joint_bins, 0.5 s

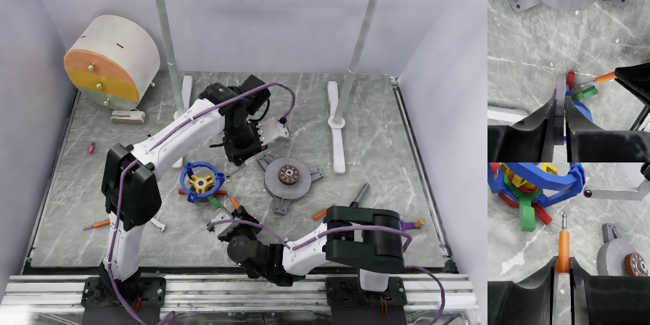R joints 82 106 33 48 58 -16, 197 22 68, 91 36 -22, 42 -69 58, 11. L joints -42 115 111 -71 11 36, 301 19 162, 5 -32 -94, -98 -19 1, 9. Camera -175 42 954, 51 -4 -86, -1 -100 4

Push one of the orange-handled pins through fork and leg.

128 128 128 128 128 128 0 129 128 127 129 128 129 0
